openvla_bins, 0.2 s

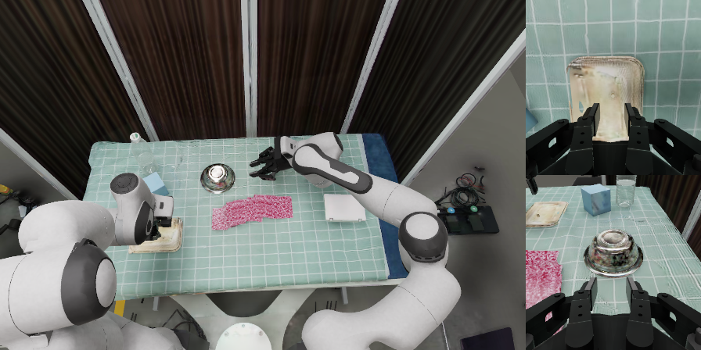R -31 -22 1283, -85 27 46, 0 -87 49, 34. L -350 179 1153, -1 49 87, 3 87 -49, 29. Camera 1189, 2 -49 -87

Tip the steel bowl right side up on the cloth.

125 130 130 128 128 128 103 136 110 136 127 123 131 88
